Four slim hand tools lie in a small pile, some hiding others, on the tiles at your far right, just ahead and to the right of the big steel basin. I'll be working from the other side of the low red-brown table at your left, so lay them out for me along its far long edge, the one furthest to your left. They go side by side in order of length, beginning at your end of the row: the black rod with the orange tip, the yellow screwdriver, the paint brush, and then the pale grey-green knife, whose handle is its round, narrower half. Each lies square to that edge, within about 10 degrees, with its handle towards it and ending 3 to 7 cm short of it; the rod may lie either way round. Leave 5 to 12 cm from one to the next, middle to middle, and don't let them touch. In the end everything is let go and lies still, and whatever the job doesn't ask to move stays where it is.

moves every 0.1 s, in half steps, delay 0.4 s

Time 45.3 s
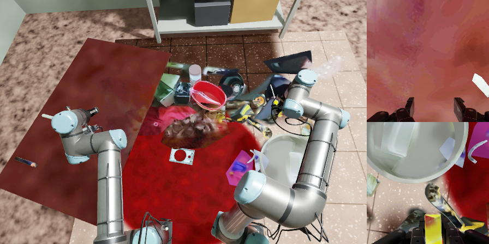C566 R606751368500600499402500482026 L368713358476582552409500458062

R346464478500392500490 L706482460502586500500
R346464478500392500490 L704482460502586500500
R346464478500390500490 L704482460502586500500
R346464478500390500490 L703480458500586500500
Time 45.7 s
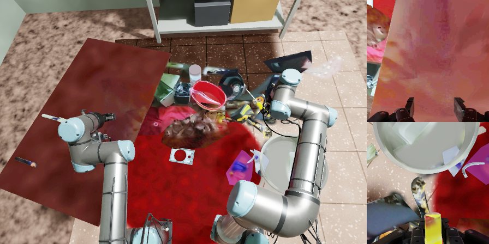C566 R588746365500600499419500441026 L392711354496582557400500493062

R346466478500390500490 L703480458500586500500
R346466476500392500490 L703480458500586500500
R346466476500392500490 L703476458502584500500
R348464477500392500490 L703476458502584498500
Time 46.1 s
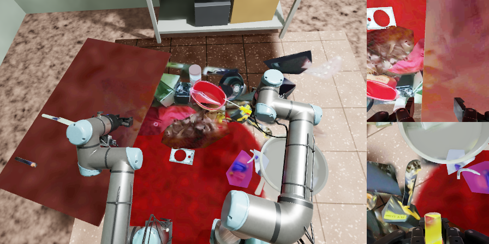C566 R569742363500600499453499412026 L417709350516582555404500528062

R340460476500392502490 L704480460502574498500
R332460477500392502490 L704486462500566498500
R324458475500410502490 L699508473500548500500
R318458476500426502490 L693528483500534500500
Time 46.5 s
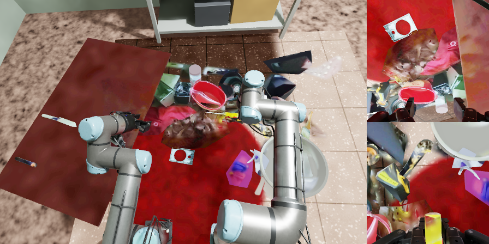C566 R551739361500600499497499400026 L441708345534582545420500560062

R330462477500450500490 L671556501500520500500
R342466478500470500490 L650578515500512500500
R366470480500484500490 L620592523
R388476484500492500490 L596596529
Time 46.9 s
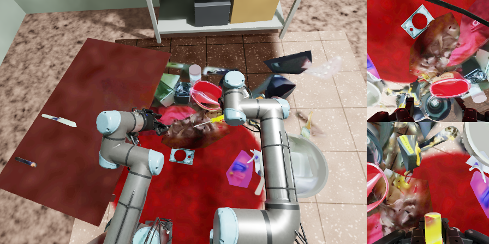C566 R531735358500600499539499408026 L465707341546582534440500580062

R423482488 L575590530
R451488492 L558582528
R474492496 L544566523
R486494497 L534552520
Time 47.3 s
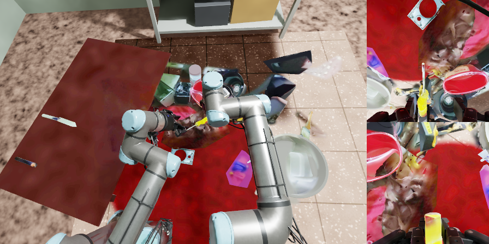C566 R512731355500600499553499415026 L484715343548582531445500584062

R494496498 L521534512
R498496500 L513520509
L508510503
L504504502
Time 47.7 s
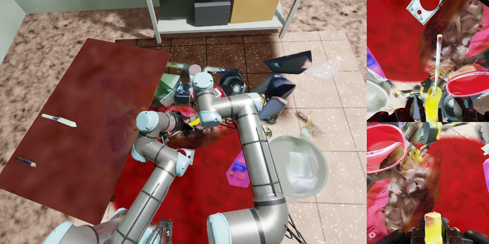C566 R505729354500600499554499416026 L492725346548582531446500584062

hold
hold
hold
hold
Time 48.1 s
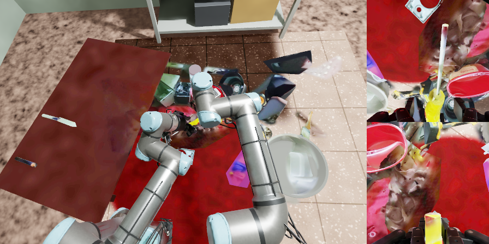C566 R504729354500600499554499416026 L494728347548582531446500584062

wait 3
L500500500502500500460
L500500500502500500460
L500500500500500500460
hold
L500500500500500500460
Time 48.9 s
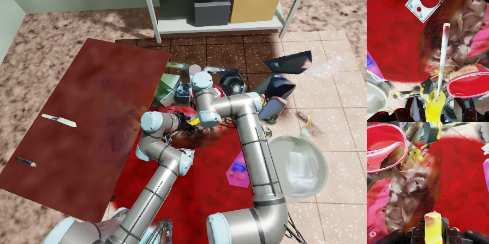C566 R504729354500600499554499416026 L494729347548582531446500584062

L500500500500500500460
L502500500500500500472
L502500500500500500472
R498500500502500500540 L500500498500500500472
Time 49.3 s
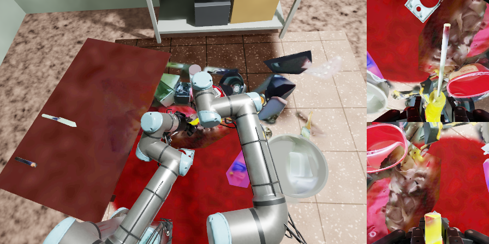C566 R504729354500600499554499416026 L494729347548582531446500584034

R500500500500500500540
R513496509500500500540 L483498487
R527488518500500500540 L468494476
R555480532500500500540 L435492461
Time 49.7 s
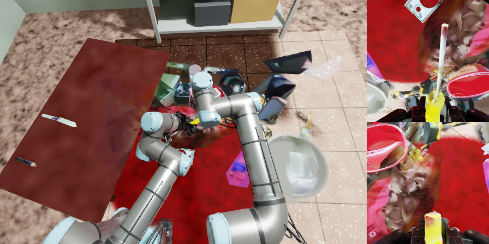C566 R504729354500600499554499416026 L494729348548582531445500584028

R575476542500500500540 L408490449
R606474554500500500530 L371490436500496500490
R633476560500498500522 L342488428500494500490
R659488558500496500521 L314488430500480500490
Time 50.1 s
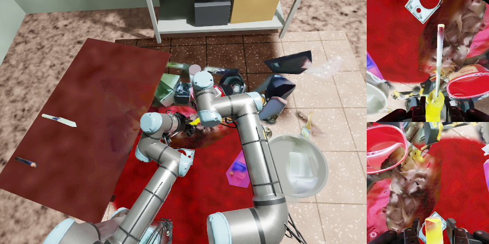C566 R505728355500600499554499416051 L492729346548582531445500584027

R680498552500492500512 L294488433500468498490
R694516539500488500500 L281490444500450498490
R701532529500484500500 L274492455500434498490
R704544521500482500500 L269494467500422500490
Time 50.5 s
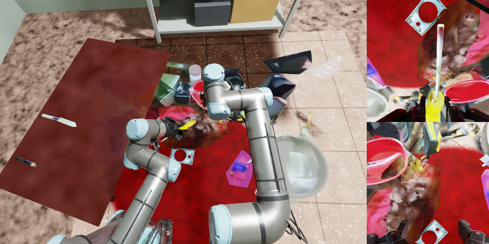C566 R517725361500600500554500416081 L478727340547582532444500583027

R706552512500480500500 L264496478500416500490
R705552508500478500500 L262496486500412500490
R705554506500478500500 L261496490500410500490
R705556506500478500500 L259496492500408500490
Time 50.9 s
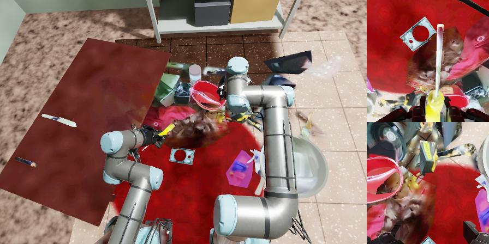C566 R539727367500600500558500418087 L453726333541582540430500572027

R703558507500478500500 L259496492500408500490
R703566509500478500500 L259496492500406500490
R703568509500478500500 L259496494500406500490
R701572509500478500500 L259494494502408500490
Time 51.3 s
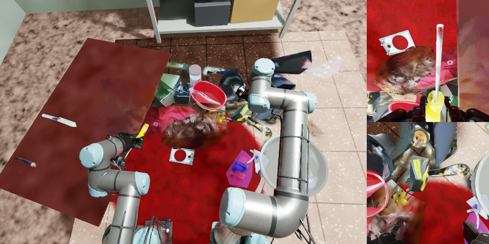C566 R564733369500600500565500424087 L425726331524582552409500542027

R699576511500478500500 L259494494502408500490
R697580511500476500500 L259494494502408500490
R698584513500476500500 L259494492502408500490
R696586515500476500500 L259494492502408500490
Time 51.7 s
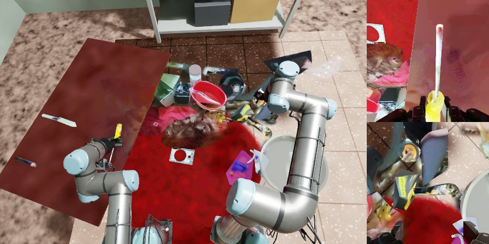C566 R588740370500600500571500430087 L396726331503582557400500505027

R694590515500478500500 L259494492500408500490
R692594516500478500500 L259496492500406500490
R690598518500478500500 L259496492500406500490
R688602518500478500500 L259496490500406500490
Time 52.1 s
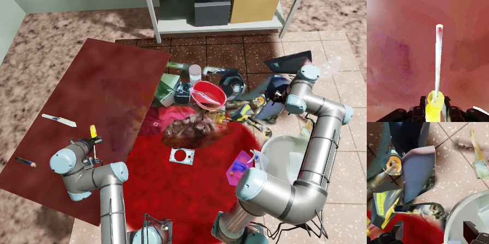C566 R612750372500600500578500437087 L367725330481582554406500467027

R686604520500478500500 L259496490500408500490
R678604521500480500500 L263496490500416500490
R670604519500482500500 L269498490500424500490
R652596519500486500500 L285498490500442500490
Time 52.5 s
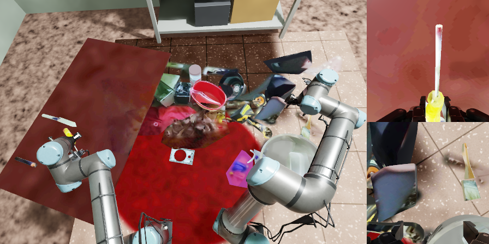C566 R635761374500600500583500444087 L339725330462582543425500434027

R638590518500490500500 L301498491500456500490
R617578515500494500500 L329498493500472500490
R601570512 L351500493500482500490
R581556510 L381500495500490500490
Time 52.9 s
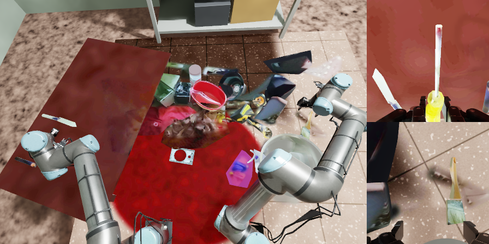C566 R657773377500600500588500452087 L310725329450582527453500412027

R565544507 L406500497
R542530505 L436500497
R526520504 L460500499
R514512501 L478500498
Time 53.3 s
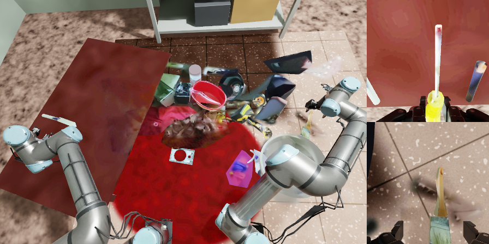C566 R672783379500600501589500454087 L289724328446582519466500406027

R506506500 L490500499
R502504500 L494498498
hold
hold
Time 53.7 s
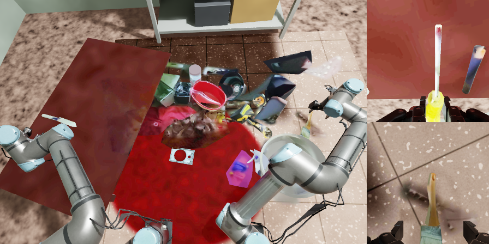C566 R678787380500600501589500455087 L280725328446582518468500405027

hold
R507512510498500500462 L498512500
R512524521496500500462 L498524502
R519546539494500502462 L498542504
R526562550492500503490 L498560504
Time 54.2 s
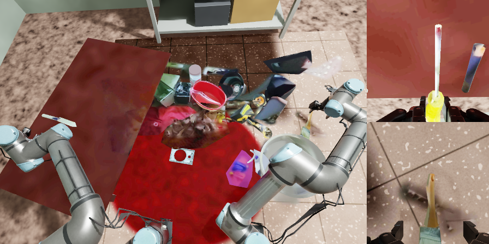C566 R678787380500600501589500455087 L279724328446582518468500405027

R526586554492500503471 L498570504
R526604554490500503485 L498578504
R519612541492500503500 L500576504
R512614527 L500574504
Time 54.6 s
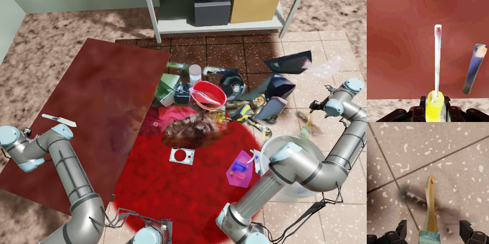C566 R680790382500600500589500455072 L279726328446582518468500405027

R505604516 L500564502
R500592506 L502556502
R500572502 L502544502
R498560498 L502536502
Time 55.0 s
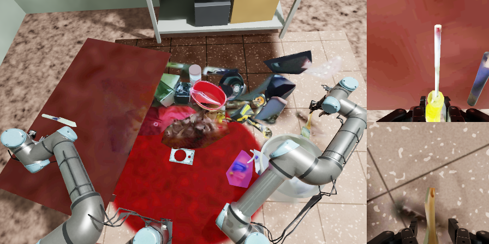C566 R683801388498600496589500454049 L279735329446582518468500405027

R498540498 L502524502
R498526498 L502516500
R498516500 L502510500
R498510500 L502506500
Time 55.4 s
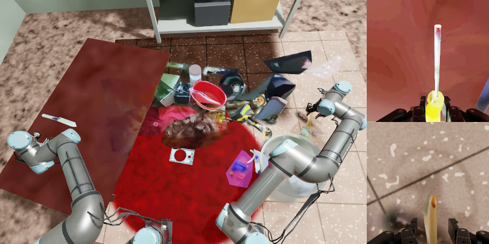C566 R684812389498600495589500454049 L279741329446582518468500405027

R498506500 L502504500
R498504500
hold
hold
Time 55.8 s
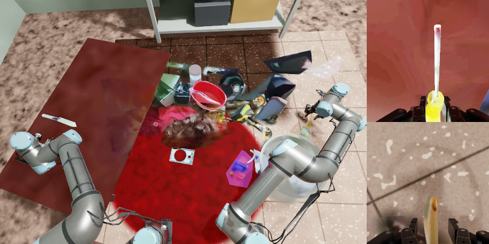C566 R684816389498600495589500454049 L279744329446582518468500405027

hold
hold
hold
hold
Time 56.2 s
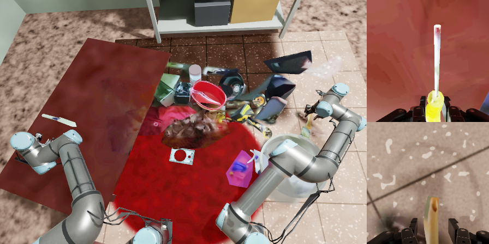C566 R684816389498600495589500454049 L279744329446582518468500405027

R500500498500500500460 L498498500500502502535
R500498500500500500460 L498498500500502500535
R500498500502500500460 L500496500500502500535
R500494500 L500496500500502500535
R500494500502500500460 L500496500500500500535
R502492500500500500473 L500496500500500500519
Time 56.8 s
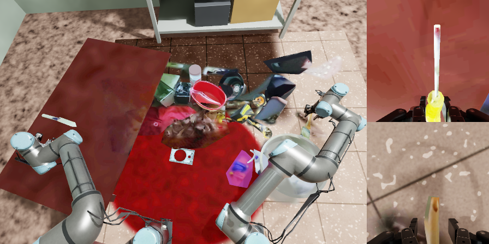C566 R683817389498600495589500455049 L279744329446582519468500405027

R502474500500500500473 L504478498500500500505
R502458502500500500473 L508462495
R504424504 L516430495
R502396506 L523404492
